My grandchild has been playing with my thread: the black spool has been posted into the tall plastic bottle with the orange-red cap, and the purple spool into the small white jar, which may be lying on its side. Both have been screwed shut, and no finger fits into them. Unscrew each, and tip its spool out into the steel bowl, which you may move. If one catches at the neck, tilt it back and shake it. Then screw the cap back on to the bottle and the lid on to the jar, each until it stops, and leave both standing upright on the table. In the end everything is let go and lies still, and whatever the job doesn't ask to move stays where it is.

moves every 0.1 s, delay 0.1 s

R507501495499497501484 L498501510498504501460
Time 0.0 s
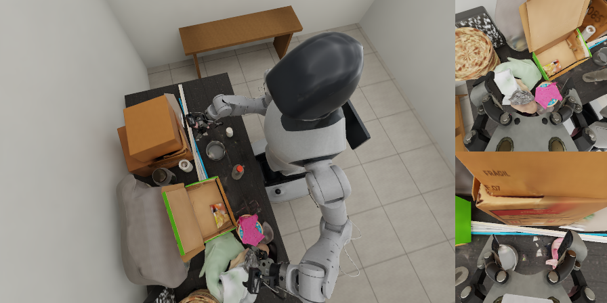C572 R446741359424558471464500593121e563737399 L516702197418556510512500599121e622711229

R514502489497494503484 L497503520497508502460
R527505482495489504490 L494506538494515503460e516493504
R537508478494485505500 L491507551491520505472e519490503
R548512475492482507500 L492512562489523504483
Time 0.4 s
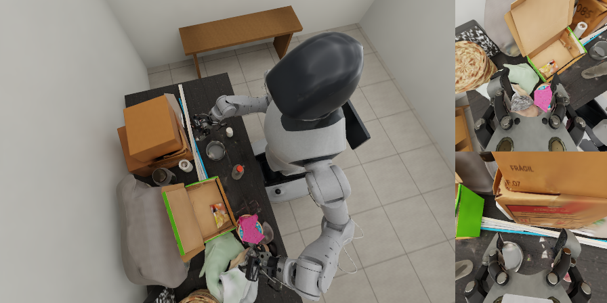C572 R455742351426550455449504586106e573734403 L513703210418553521530510595066e624711231

R555514474491480508500 L491511568489525505494
R560519476491479507500 L491509571490527506500
R560519477492479507500 L492506571490527506500e494503498
R560523479493480506500 L494505572489526506500e498491488
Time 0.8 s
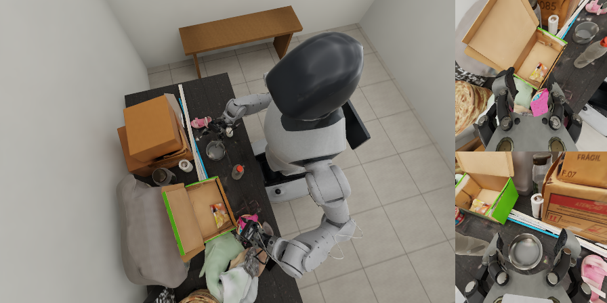C572 R477746340438531428425505566106e588727412 L510708238425552542561527575060e624711230

R561522479492480506500 L497505573488527506500
R561523480493482505500 L501507574489528506500
R560524480493482505500 L503507574489527506500e481479468
R559524478494483505500e495490521 L503505568489525505500
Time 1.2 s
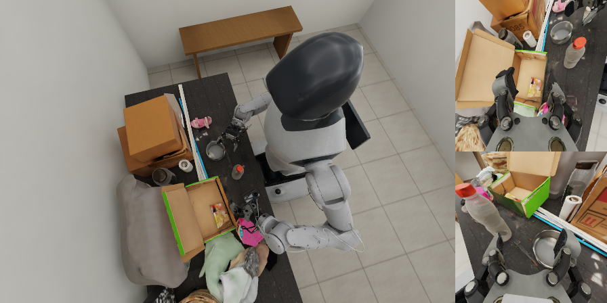C572 R498752332455517412411503546106e594720419 L509710263437553557578542546060e621706223

R558526478495485504500e491493519 L503502563490523505500
R549523476496489502500 L502500547493517504500
R539521475498494501500 L502499534495513503500e473482479
R520512476 L500499516497506502500e487476480
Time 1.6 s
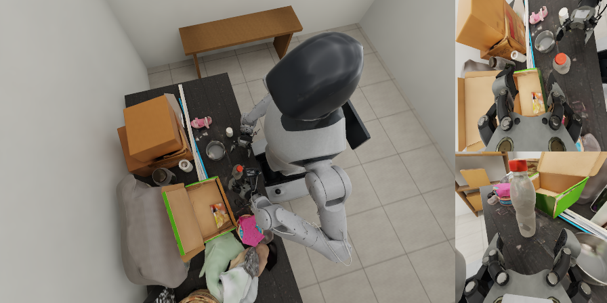C572 R518761323471509405404499529106e592718423 L510711285452557566584550518060e610702214

R507506478 L502501505498503501500
R499501488 L502500502
R499500496 L501499502e500493496
Le500493496
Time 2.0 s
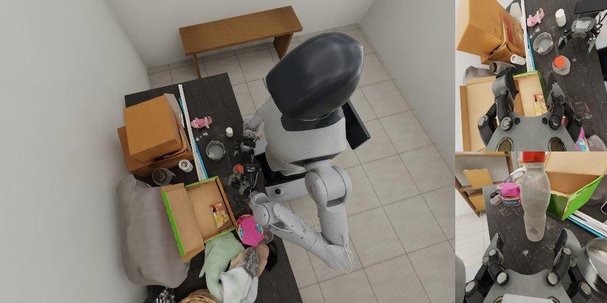C572 R522763316472508404404500528106e592721420 L510711288453558567584552514060e607697210

hold
hold
hold
hold
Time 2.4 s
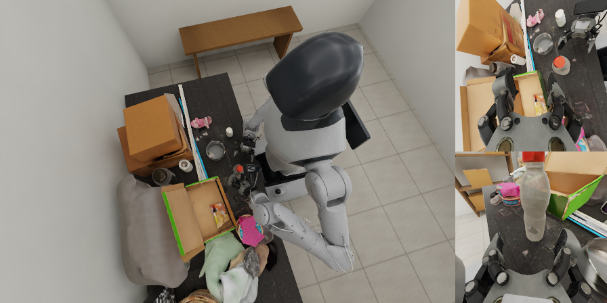C572 R521763316472508404404500528106e592721420 L510711288454558567584552514060e607696209

hold
hold
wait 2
R498504494
R496508489
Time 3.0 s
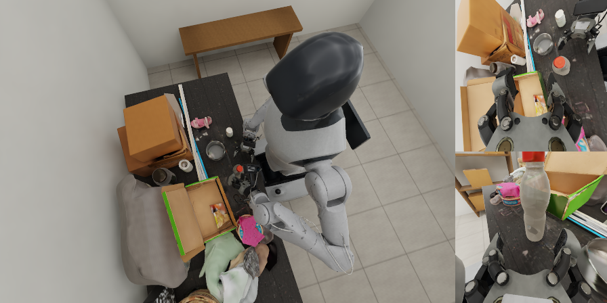C572 R521764315472508404404500528106e591722418 L510711288454558567584552514060e606695209

R492515479
R489521471
R488516464
R487509460
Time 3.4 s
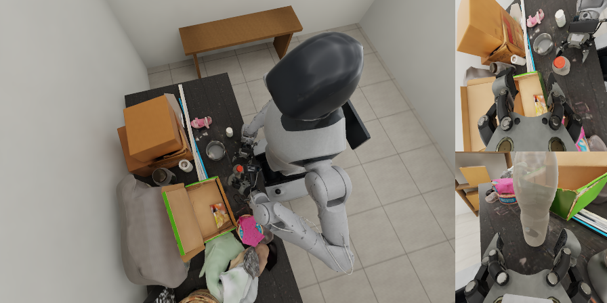C572 R518772305472508404404500528106e587727411 L510711288454558567584552514060e606695209

R490503467
R493500476
R496500489500500500460
R498499496500500500460
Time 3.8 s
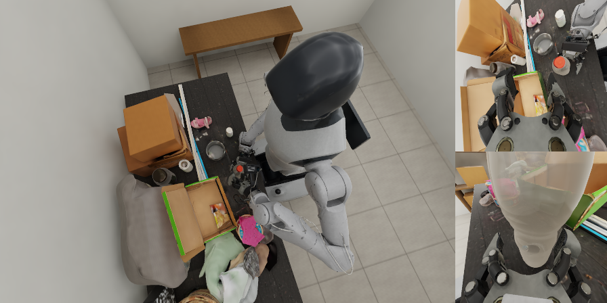C572 R515772295472508404404500528093e584731403 L510711288454558567584552514060e606695209

R500500500500500500460
R500500500500500500460
R500500500500500500460
R500500500500500500460
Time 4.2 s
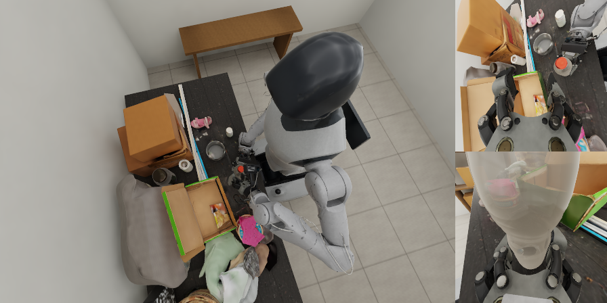C572 R515772295472508404404499528065e583732403 L510711288454558567584552514060e606695209

R500500500500500500460
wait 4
R499492501
R498484502501500501490
R487472509506503507490 Le501480490
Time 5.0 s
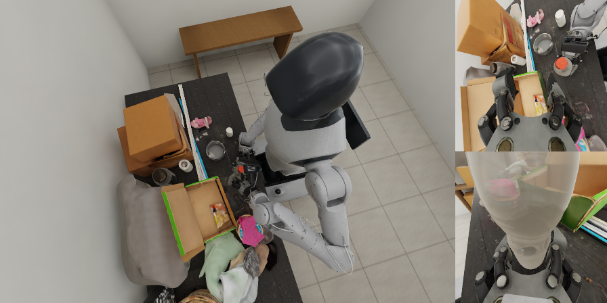C572 R515770295472509404404499528065e585731404 L510711288454558567584552514060e606694208

R478467516512505511490 Le501473487
R469466523515507516490 L502503498
R464469528517507519490
R460476532518507519490 L498506501e499482492
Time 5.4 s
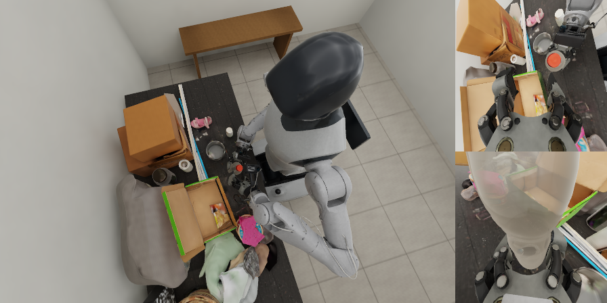C572 R504758303461522411409472532065e587729408 L510711288454558567584552513060e606690206

R459480533519508519490 L496513501e498482492
R457486535519508519490 L491522507
R456487535518507519490 L483526514
R458492535517506518490 L480520525
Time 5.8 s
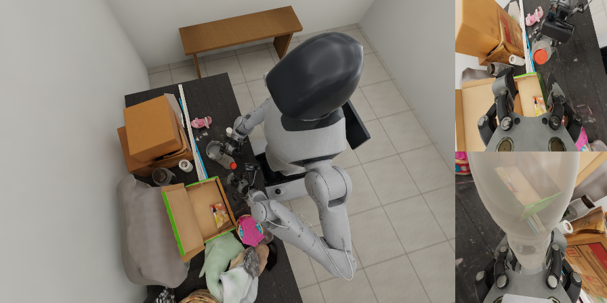C572 R487752316444533424425441529065e584728413 L507718292454558567584552512060e601693207

R462493532515506516490e481500517 L479514529e467526512
R472495525511505511490 L484508524e473512506
R480495517508502508490 L488507514
R489497509504501504490 L492505504
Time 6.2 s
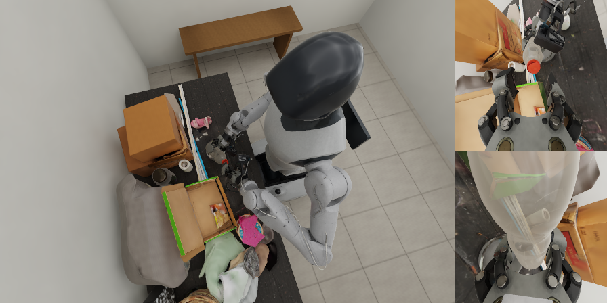C572 R476750326434535433438425522065e578728417 L501722303454558568584552512060e592703212

R495498504 L496504498
L497504494
L497504494
L497504494
L498503495
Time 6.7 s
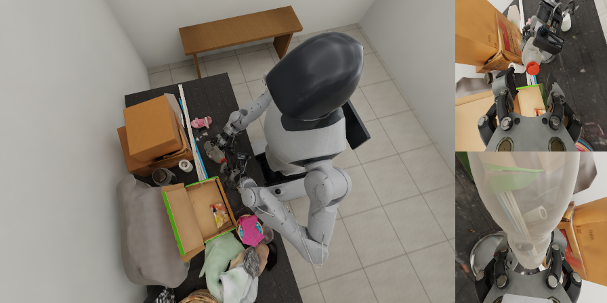C572 R475750327433535434439424522065e577728418 L500722303454558568584552513060e590704213

L499502496
L499501498
hold
hold
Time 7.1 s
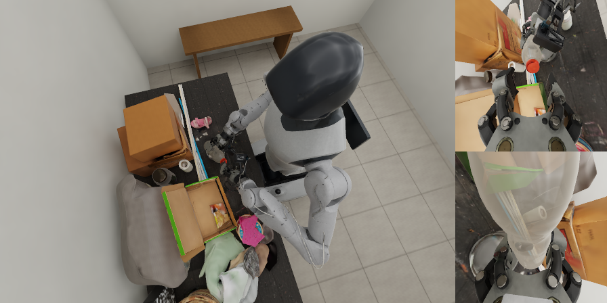C572 R474750327433535434439424522065e577728418 L500723303454558567584552513060e590704213

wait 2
L497506503
L494511506
L491516513
L488520517501499499500e484511510
L489517517e484507507
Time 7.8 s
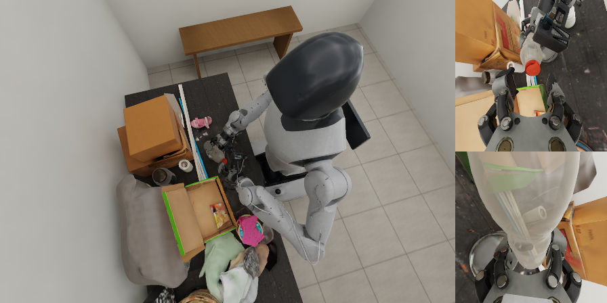C572 R474750327433535434439424522065e577728418 L496729306453558567584552515060e587707215

L492512514
L496504509500501501460
L499501504500501500460
L500499501500500500460
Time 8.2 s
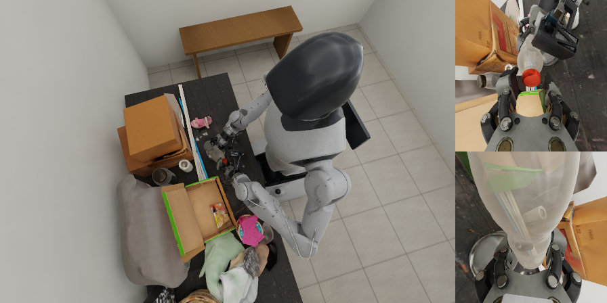C572 R474750327433535434439424522065e577728418 L494732310453558567584552514039e584709217

L500499501500500500461
L500499501500500500461
L501499501500500500461
L501499501507492491490
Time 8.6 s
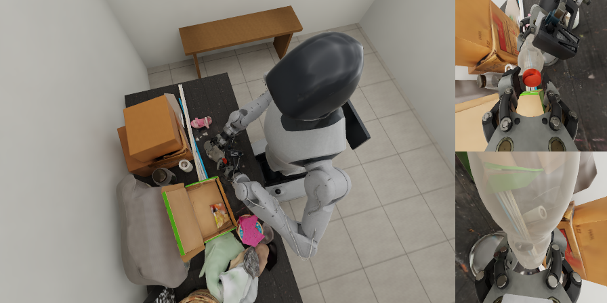C572 R474750327433535434439424522065e577728418 L493732310453558566585551514039e584710218

L501499501514484481490
L501499501519478474490
L501499500522474471490
L501499500522473470490
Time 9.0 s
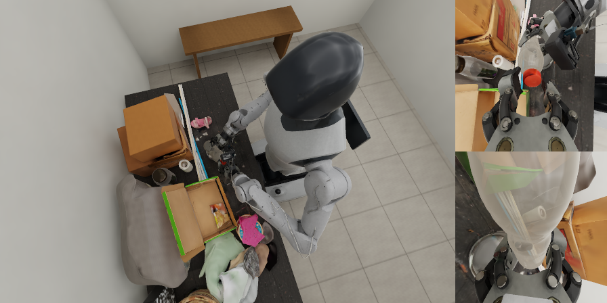C572 R474750327433535434439424522065e577728418 L493732310453558567586511550039e585713221

L501499499522474469490
L501498500521476471490
L500498499520477474490
L499498499516481479490e509516521
